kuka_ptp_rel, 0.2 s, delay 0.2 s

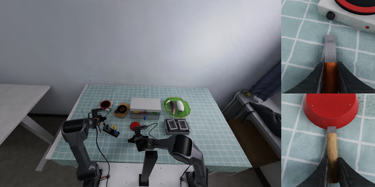R joints 66 118 -65 -55 33 99, 253 52 13, 53 11 -84, 22 -98 0, 13. L joints 14 109 -41 11 -16 -11, 410 389 18, 67 14 -73, 21 -98 0, 17. Camera -110 38 865, 70 0 -71, 2 -100 2

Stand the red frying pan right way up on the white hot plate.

R: GRIP(5.0)
L: PTP_REL {A1 -0.21, A2 0.04, A3 0.01, A4 -0.41, A5 -0.02, A6 0.25}
L: GRIP(1.4)
